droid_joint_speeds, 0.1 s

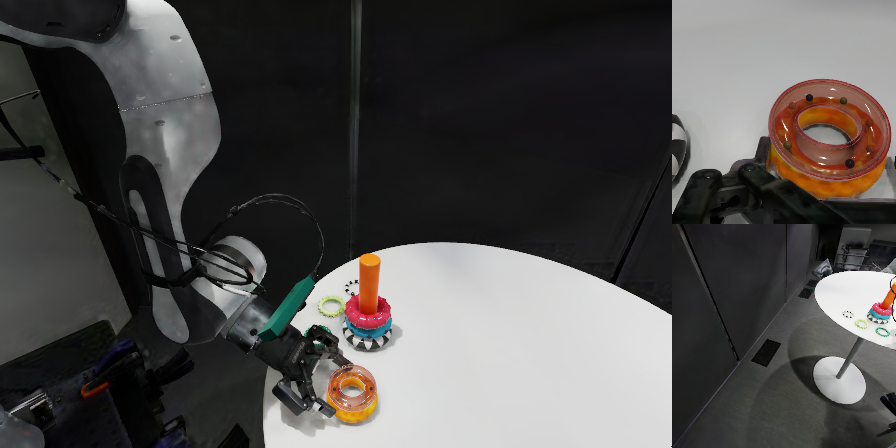R joints 4 35 -12 -140 -119 128 -1, 445 -230 22, 37 -79 -49, -91 -42 1, 88. Camera 186 -484 542, 61 63 -47, 72 -70 -1

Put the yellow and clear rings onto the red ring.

[-0.01, 0.00, 0.01, 0.01, 0.00, 0.00, 0.00, 0.00]
